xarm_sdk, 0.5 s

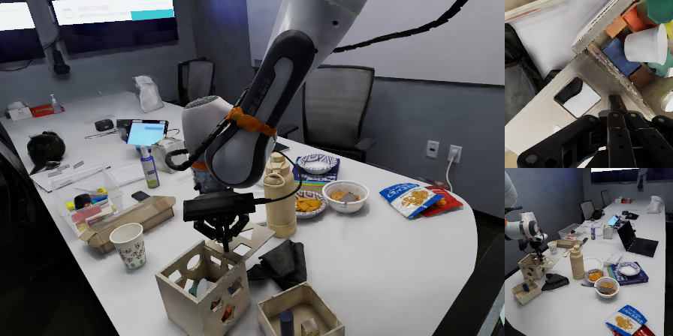R 540 232 142, 0 0 -100, 58 81 0, 1. Camera 37 523 613, 71 -56 -43, -65 -75 -10
arm.set_servo_cartesian([539.8, 231.6, 142.4, -179.9, -0.1, 144.5])
arm.set_gripper_position(8)

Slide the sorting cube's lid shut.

arm.set_servo_cartesian([540.6, 234.2, 136.3, -179.7, -0.3, 144.8])
arm.set_gripper_position(0)
